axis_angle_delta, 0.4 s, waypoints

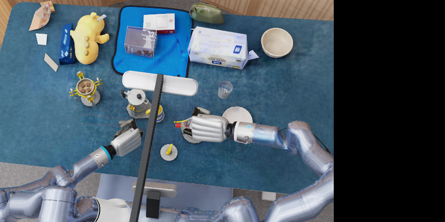R 318 -116 273, 36 7 -93, -21 98 0, 102, tips -21 68 139, -27 163 136, -27 82 75, -44 82 67, -61 88 57. L 326 139 60, 37 9 -93, 33 -94 4, 26, tips 31 94 113, 58 122 134, 54 83 87, 90 89 99, 80 91 59. Camera -82 -48 1505, 32 3 -95, 11 -99 0

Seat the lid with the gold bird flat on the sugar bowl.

right position: 0.0 0.0 0.0; gripper: 10.4; index: 0.0 -0.1 0.0
left position: -4.7 -12.7 1.1; rotation: -0.16 0.84 -0.52 28.4; gripper: 3.3; thumb: 0.0 0.0 0.0; index: 0.0 0.0 0.0; middle: 0.0 0.0 0.0
